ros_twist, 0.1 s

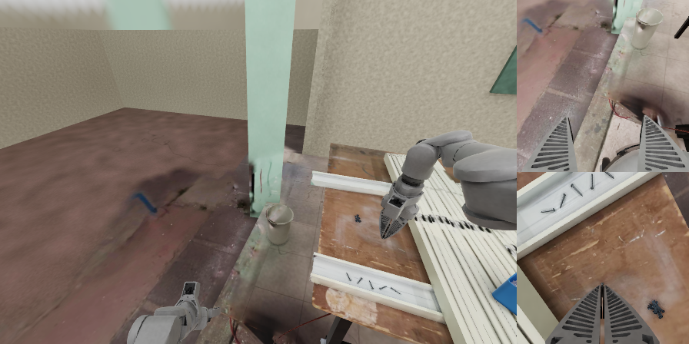R 564 -445 64, -1 0 -100, 76 65 -1, 2. L 423 230 -187, 49 -1 -87, 0 -100 1, 119. Base. Camera 50 26 670, 84 -1 -54, -1 -100 0

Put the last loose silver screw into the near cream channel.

right_twist: {linear: {x: 0.000, y: 0.000, z: 0.000}, angular: {x: 0.00, y: 0.00, z: 0.00}}
right_gripper: {position: 0.000}
left_twist: {linear: {x: 0.000, y: 0.000, z: 0.000}, angular: {x: 0.00, y: 0.00, z: 0.00}}
left_gripper: {position: 0.119}
cmd_vel: {linear: {x: 0.000, y: 0.000}, angular: {z: 0.00}}
